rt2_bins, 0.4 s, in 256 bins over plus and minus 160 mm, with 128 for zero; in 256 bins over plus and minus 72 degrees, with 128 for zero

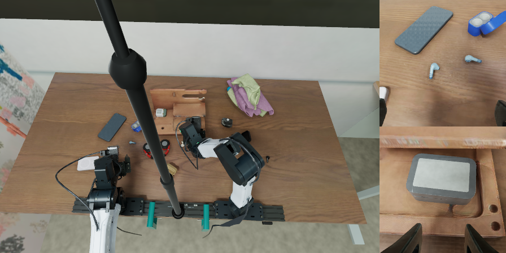R 361 -50 51, 74 4 -67, 5 -100 0, 35. L 185 285 110, 81 18 -55, 15 -98 -9, 91. Camera -152 -36 1001, 49 0 -87, 3 -100 1

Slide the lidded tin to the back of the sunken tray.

0 141 131 115 129 128 128 161 128 128 128 128 128 128 0
